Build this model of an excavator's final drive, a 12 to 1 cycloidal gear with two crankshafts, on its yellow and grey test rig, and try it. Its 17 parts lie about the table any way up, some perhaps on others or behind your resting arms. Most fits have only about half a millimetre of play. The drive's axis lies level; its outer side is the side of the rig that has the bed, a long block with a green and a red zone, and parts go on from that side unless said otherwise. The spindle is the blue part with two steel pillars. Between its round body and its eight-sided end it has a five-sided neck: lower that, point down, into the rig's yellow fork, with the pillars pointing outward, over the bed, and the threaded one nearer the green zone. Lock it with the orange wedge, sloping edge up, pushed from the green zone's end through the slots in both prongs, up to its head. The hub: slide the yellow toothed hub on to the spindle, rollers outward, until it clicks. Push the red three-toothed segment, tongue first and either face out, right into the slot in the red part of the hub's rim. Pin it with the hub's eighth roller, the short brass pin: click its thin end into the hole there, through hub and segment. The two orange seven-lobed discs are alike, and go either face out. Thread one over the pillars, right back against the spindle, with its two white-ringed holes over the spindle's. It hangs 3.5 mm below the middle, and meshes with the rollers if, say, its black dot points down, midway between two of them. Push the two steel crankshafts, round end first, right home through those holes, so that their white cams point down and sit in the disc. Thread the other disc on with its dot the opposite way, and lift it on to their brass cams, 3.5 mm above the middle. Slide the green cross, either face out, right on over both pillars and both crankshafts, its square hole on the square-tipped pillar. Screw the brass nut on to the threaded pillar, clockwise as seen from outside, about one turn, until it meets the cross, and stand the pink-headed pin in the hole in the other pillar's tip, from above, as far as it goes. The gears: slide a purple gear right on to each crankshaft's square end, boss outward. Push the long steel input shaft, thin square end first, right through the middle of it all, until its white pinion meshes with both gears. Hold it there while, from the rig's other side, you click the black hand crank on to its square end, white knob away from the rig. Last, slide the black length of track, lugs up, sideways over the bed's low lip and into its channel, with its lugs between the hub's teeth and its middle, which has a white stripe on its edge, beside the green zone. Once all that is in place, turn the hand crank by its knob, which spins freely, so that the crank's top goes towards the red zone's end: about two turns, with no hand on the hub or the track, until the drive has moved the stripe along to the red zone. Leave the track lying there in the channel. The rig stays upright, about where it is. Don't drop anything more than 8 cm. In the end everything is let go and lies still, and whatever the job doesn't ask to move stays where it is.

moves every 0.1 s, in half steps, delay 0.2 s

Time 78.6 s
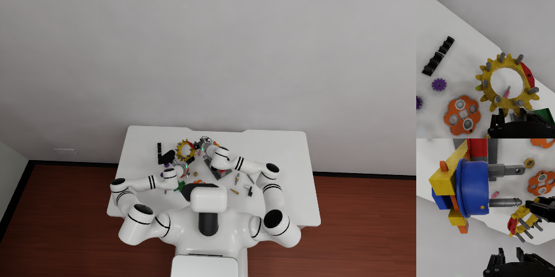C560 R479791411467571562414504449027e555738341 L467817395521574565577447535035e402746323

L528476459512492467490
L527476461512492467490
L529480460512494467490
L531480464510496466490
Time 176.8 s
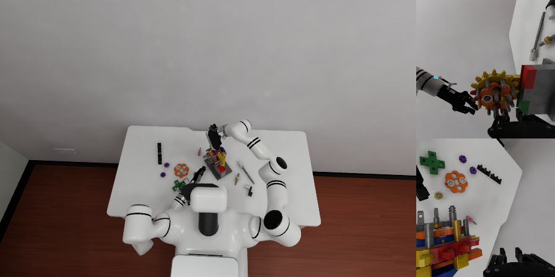C560 R496788422461581543463443574022e560729344 L488809380556500583501600500020e421767285

hold
hold
hold
hold
hold
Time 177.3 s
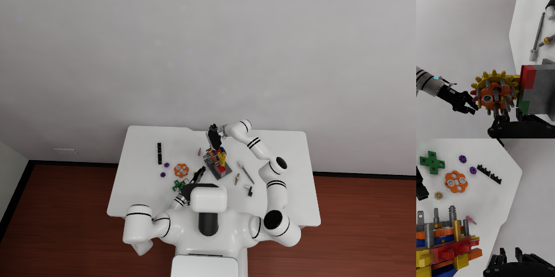C560 R496788422461581543463443574022e562730344 L487809380557500582501600500020e421767285

R525506487502494495496
R551514472503488489500
R570522466503486487500
R550516479501490493500
R548514480502492495500
R554514470504486491500
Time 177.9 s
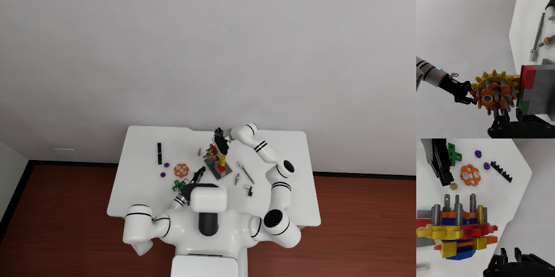C560 R506790416463583541453445569019e569732341 L487809380557500582501600500020e421767285

R569524465503486487500
R547516478501492493500
R542520476501490493500
R546526467504484491500
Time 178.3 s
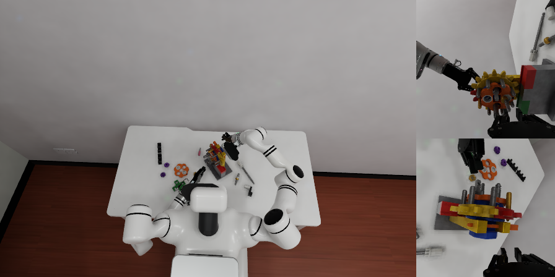C560 R516794411464584540444446563019e578734336 L487809380557500582501600500020e421767285

R557534462503486489500
R552538460502486490500
R543544458502484490500
R540546459502486490500
